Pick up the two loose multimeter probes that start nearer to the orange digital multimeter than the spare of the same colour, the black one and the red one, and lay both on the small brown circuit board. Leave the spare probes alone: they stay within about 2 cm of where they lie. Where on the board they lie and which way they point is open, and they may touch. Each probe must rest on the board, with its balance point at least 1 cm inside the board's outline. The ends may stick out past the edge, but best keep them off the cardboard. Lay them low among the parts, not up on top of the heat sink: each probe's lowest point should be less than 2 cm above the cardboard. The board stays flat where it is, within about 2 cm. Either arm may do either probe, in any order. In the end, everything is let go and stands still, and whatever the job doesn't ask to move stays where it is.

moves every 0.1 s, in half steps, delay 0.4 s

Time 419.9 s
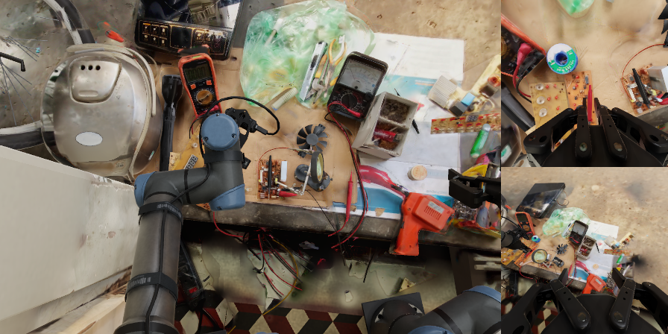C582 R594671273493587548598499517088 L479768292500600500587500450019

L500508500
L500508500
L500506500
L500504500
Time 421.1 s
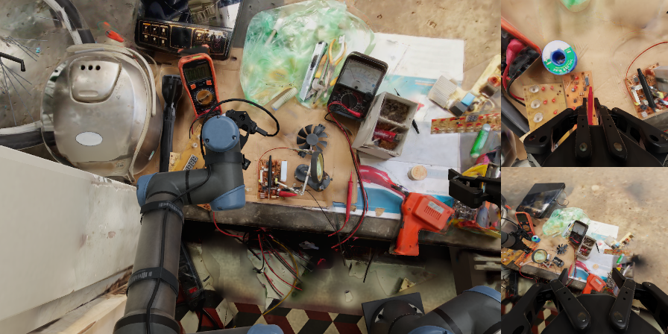C582 R594671273493587548598499517088 L479772292500600500587500450019

L500502500500500500481
L500500500500500500481
L500500500500500500483
L500500500500500500491
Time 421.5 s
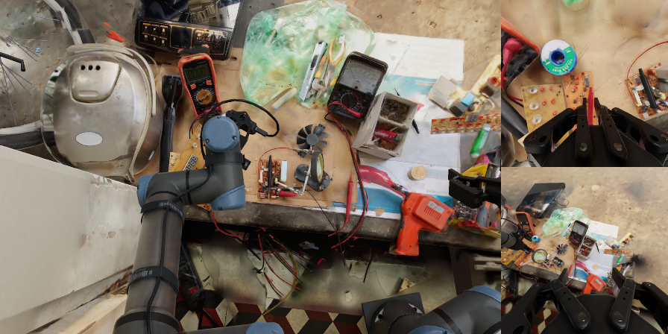C582 R594671273493587548598499517088 L479773293500600500587500450019

L500500500500500500491
L500500500500500500491
hold
hold
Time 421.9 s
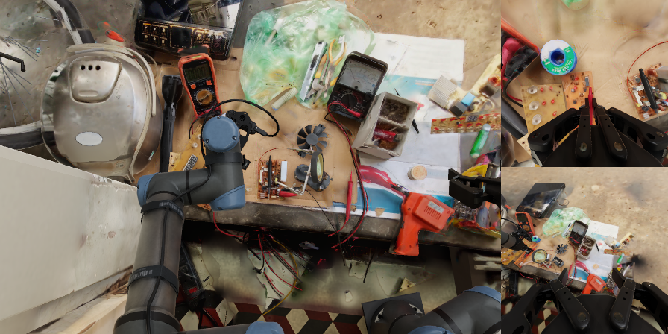C582 R594671273493587548598499517088 L479773292500600499587500450009

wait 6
L501488499
L503476500
L501466501
L502468504
L508470499500494500491
L515470498500490500491
L521470497501486501491
L520470499503486500491
L520470496501486501491
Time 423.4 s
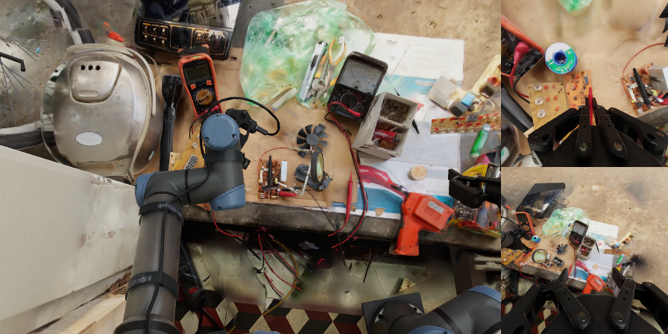C582 R594671273493587548598499517088 L480768292500600499587499451009

L513478498500490500491
L518488497500490500491
L524494497501488499491
L532494494501484499491
